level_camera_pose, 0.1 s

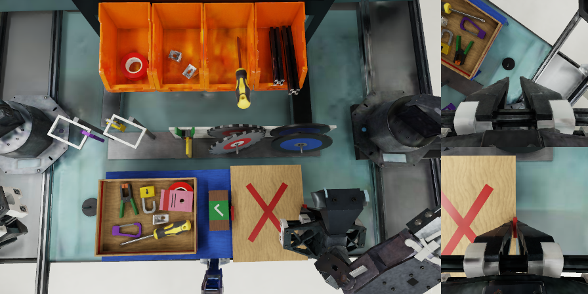R 198 568 -51, -1 91 42, 100 0 2, 6. L -332 443 -73, 15 97 -21, -82 0 -57, 16. Camera 682, 2 99 16, 100 -2 0
R550642237499591542600500502006 L417611232515597479418500443016

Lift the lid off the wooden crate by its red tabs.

R550642237499591542600500502020 L417611232515597479418500443053
